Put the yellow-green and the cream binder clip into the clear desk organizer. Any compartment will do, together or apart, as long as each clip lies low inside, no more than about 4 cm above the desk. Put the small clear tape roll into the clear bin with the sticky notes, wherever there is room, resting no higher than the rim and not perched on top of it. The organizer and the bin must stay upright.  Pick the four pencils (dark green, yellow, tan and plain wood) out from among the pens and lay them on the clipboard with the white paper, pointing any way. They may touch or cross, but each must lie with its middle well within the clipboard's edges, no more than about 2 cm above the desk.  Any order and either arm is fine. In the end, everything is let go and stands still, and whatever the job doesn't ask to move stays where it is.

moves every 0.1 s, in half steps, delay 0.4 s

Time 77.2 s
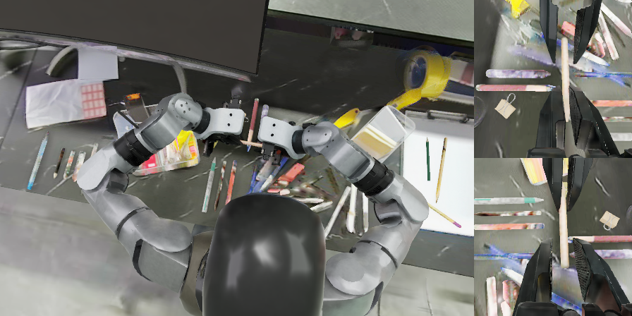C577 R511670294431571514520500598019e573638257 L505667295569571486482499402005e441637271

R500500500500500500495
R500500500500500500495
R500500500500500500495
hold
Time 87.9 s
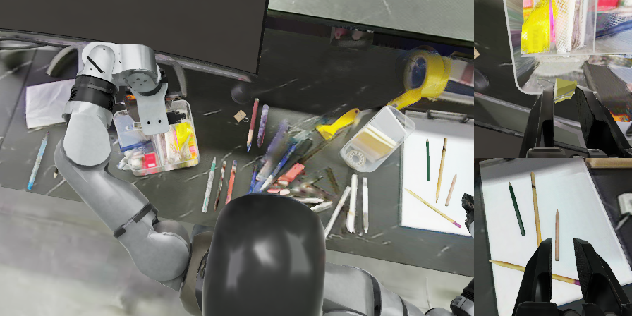C577 R630671265530571564591499458019e584631207 L460658312499600501401499483019e447606276

L500504496
L500508491497498501490
L500526491493498501490
L498540495489498499490
L495556497489498499490
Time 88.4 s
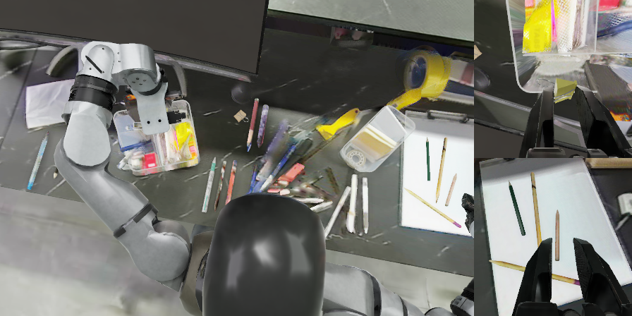C577 R630671265530571564591499458019e584631207 L460658312500600501401500483019e447606276

L497560501490500497490
L499560502492500498490
L496558503
L496548503498500499490
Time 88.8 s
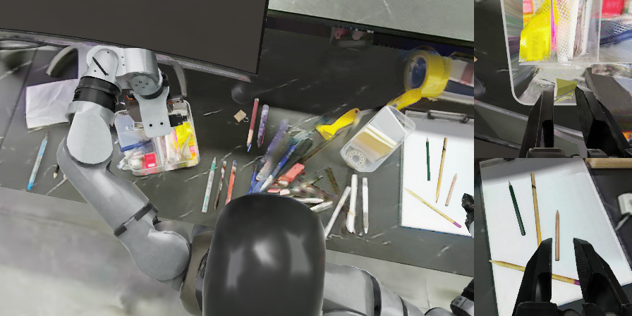C577 R630671265530571564591499458019e584631207 L460663310500600496402499482019e448608277

L496542503
L496530503
L496524503
L496514503
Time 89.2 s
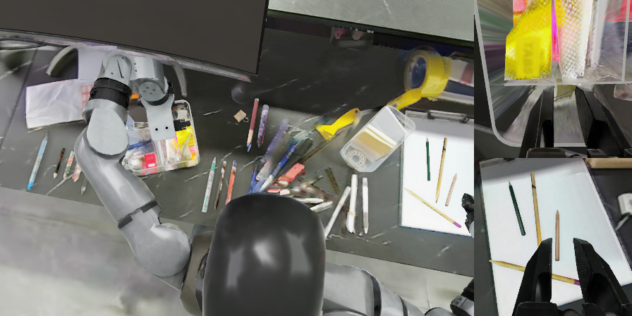C577 R630671265530571564591499458019e584631207 L461673310501600490402500482019e450614280

L497508501
L497502501
L496502498
L496502498
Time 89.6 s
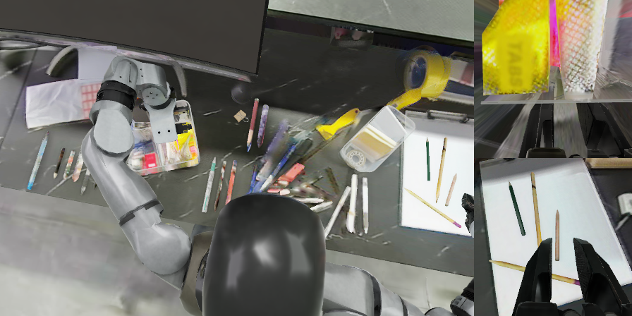C577 R630671265530571564591499458019e584631207 L461679310502600490402500483019e451617281

L496502498
L496502498
hold
hold
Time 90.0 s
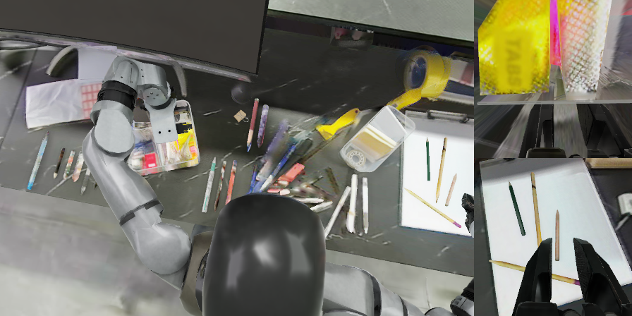C577 R630671265530571564591499458019e584631207 L461679310502600491402500482019e451618281

L498500499499500502520
L498500499500500500520
L500500500500500500515
hold
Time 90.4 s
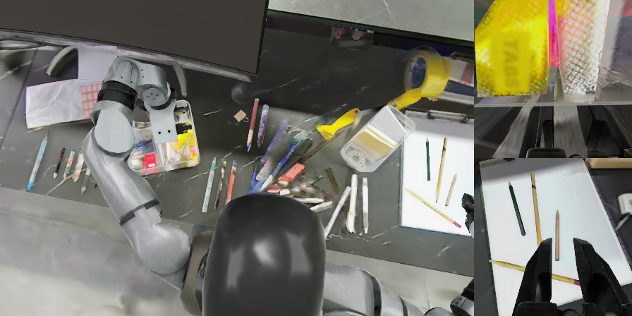C577 R630671265530571564591499458019e584631207 L460680310501600491402500483019e451618281

L500488500
L500478500
L502454501
L501438498
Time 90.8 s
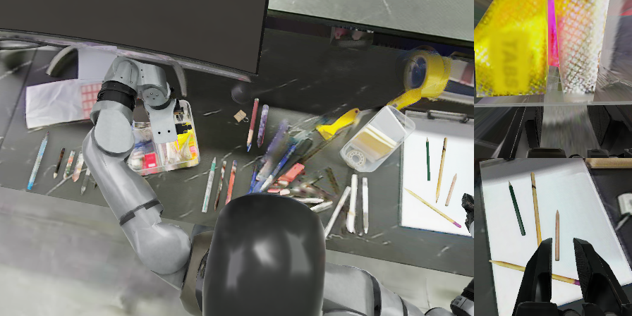C577 R630671265530571564591499458019e584631207 L460680310501600491402500482037e451617281

L501426498
L502422496
L517436497499486497500
L530450499500472496500
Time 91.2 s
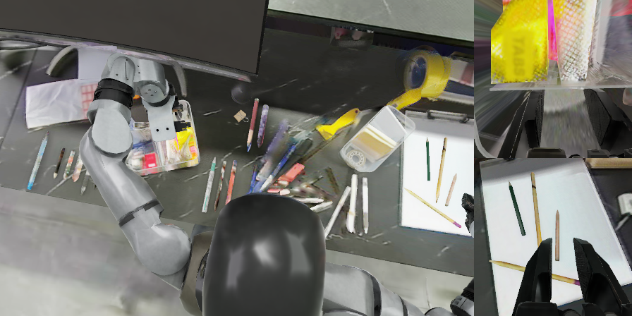C577 R630671265530571564591499458019e584631207 L460674311501600491402499483037e451615281

L568474497497470496500
L605488500495476497500
L624514500492476503500
L628530502490472506500
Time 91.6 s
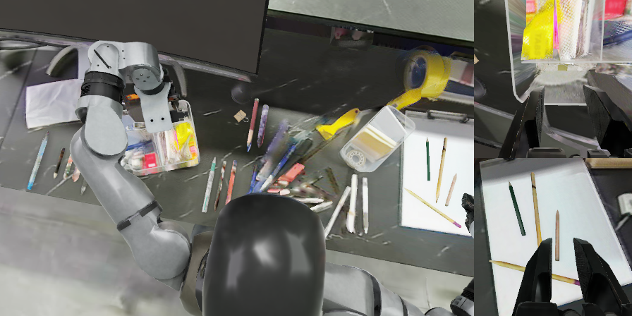C577 R630671265530571564591499458019e584631207 L462661311502600493402500479037e451609279

L616550512496462509500
L608560519501456507500
L588564529509454504500
L573558538517456502500
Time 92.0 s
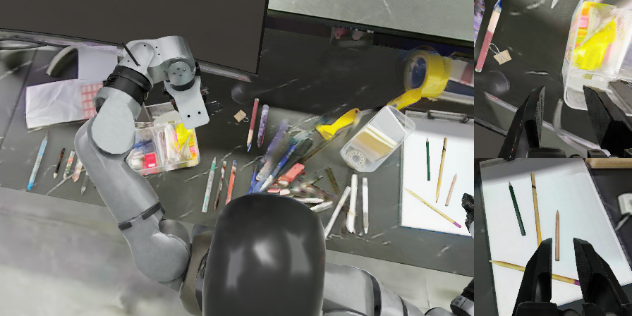C577 R630671265530571564591499458019e584631207 L479660311502599490406498465037e457605281

L550552535518462500500
L535548528516468499500e526536506
L517540519512478499500e511532505
L510530516509488500500
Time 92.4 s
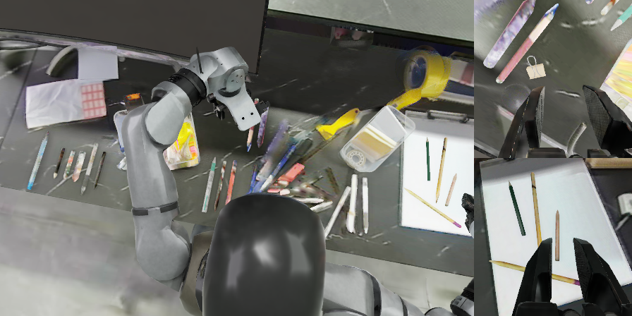C577 R630671265530571564591499458019e584631207 L496671313499599489414493449037e470608285

L507512512507496499500
L505502509
L504494506
L502494505
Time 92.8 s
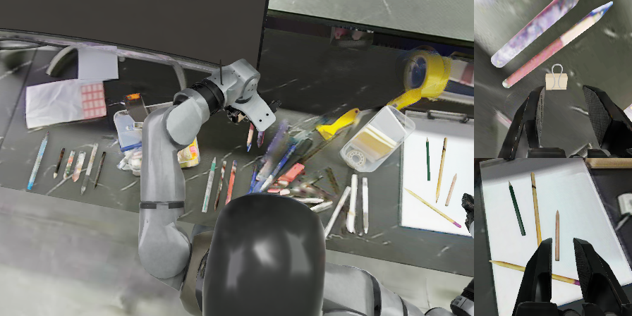C577 R630671265530571564591499458019e584631207 L503682316500600496427497432037e476615287

L503496504
L502494505
L502494505
L501496503
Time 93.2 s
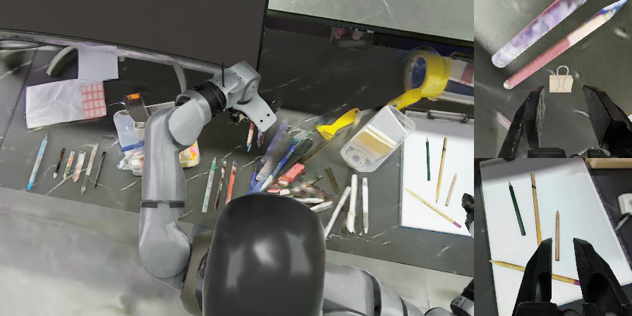C577 R630671265530571564591499458019e584631207 L504683317500600498428499431037e476617287

L501496503
hold
hold
hold
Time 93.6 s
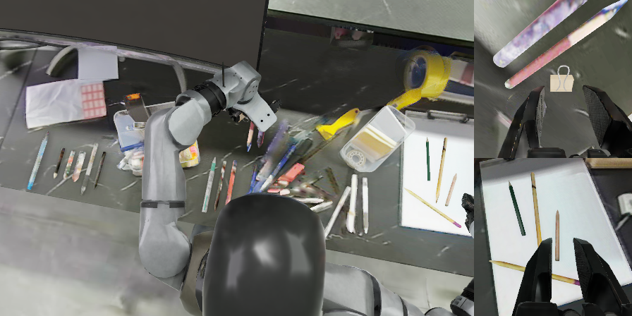C577 R630671265530571564591499458019e584631207 L504683317500600498427499431037e476616287

hold
L497508501500504500500
L496516503500508500500
L496526503499506502500
L497532501
L498530499
L496524500
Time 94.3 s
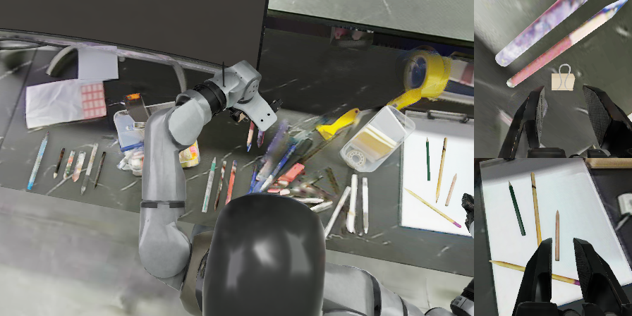C577 R630671265530571564591499458019e584631207 L504682317500600499427499432037e476616287

L496518500
L496516498
L496512498
L496508498
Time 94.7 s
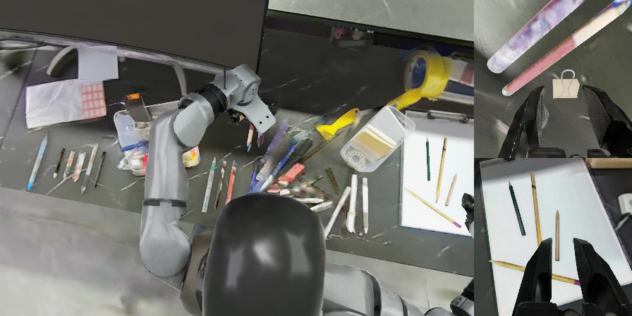C577 R630671265530571564591499458019e584631207 L504687318500600499425499433037e477620287

L497506496
L495508496
L495508496
L497506496
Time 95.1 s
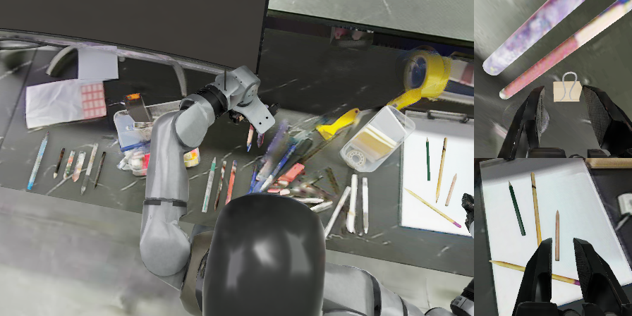C577 R630671265530571564591499458019e584631207 L504688318500600499425500433037e478621287

L497506496
L497504496
L497504496498502499463
L497506496498502499463
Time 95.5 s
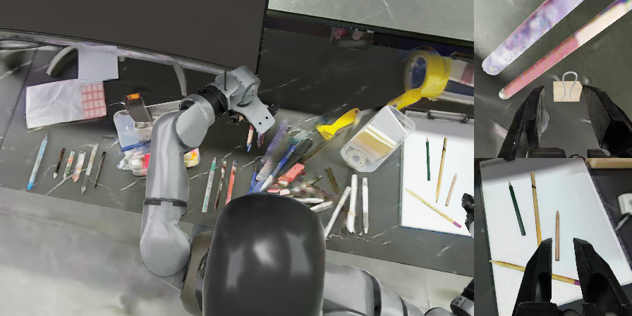C577 R630671265530571564591499458019e584631207 L504688318500600499425500433037e478621287

L499506497500500500476
L499504497500500500476
L499504497500500500476
L497486496498504499490
L495466497500506500490
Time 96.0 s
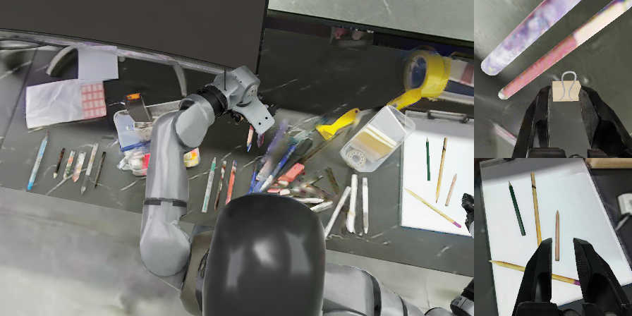C577 R630671265530571564591499458019e584631207 L504688318500600499425500434025e478621287

L474434499500522500490
L455410505502536501490
L432400498503548504490
L422396491502554505490
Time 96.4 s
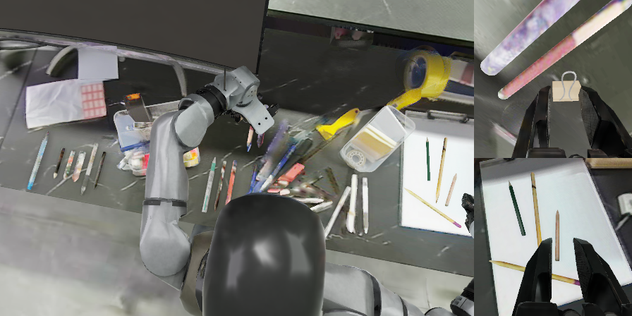C577 R630671265530571564591499458019e584631207 L503688318500600499424499435025e477620287

L411402481502554510490
L407412473501552512490e431464469
L405436472502540505490e428480465
L410454479504530497490
